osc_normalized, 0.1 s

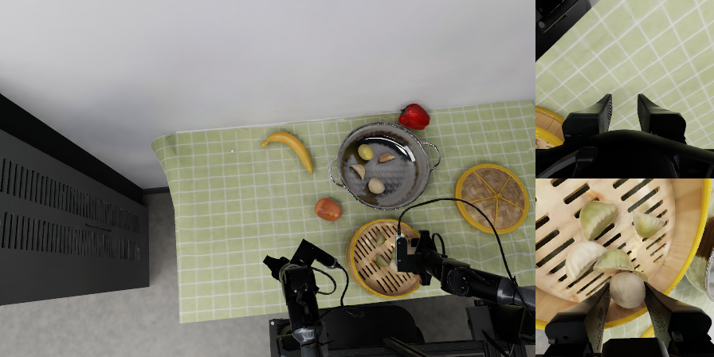R 202 -62 54, 31 -3 -95, 95 -4 31, 46. L 175 299 131, 9 1 -100, 60 80 6, 29. Camera 179 356 1058, 26 -3 -97, -9 -100 0

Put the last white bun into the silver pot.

[-0.016, 0.004, 0.039, 0.000, 0.000, 0.000, 0.11, 0.000, 0.000, 0.000, 0.000, 0.000, 0.000, 0.40]
